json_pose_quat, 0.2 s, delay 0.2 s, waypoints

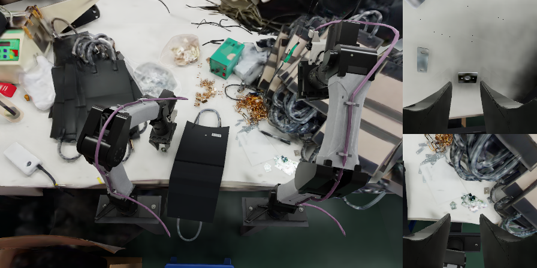R 278 -303 314, 47 0 -88, 0 -100 0, 36. L 236 163 18, 0 0 -100, -20 -98 1, 35. Camera -163 -8 913, 46 2 -89, 2 -100 -1
{"right": {"position": [0.278, -0.303, 0.314], "rotation": [0.002, 0.970, 0.001, 0.243], "gripper": 0.036}, "left": {"position": [0.236, 0.163, 0.018], "rotation": [0.002, 0.995, -0.098, -0.001], "gripper": 0.035}}

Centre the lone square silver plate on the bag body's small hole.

{"left": {"position": [0.235, 0.163, 0.001], "rotation": [-0.003, 0.992, -0.124, -0.017]}}
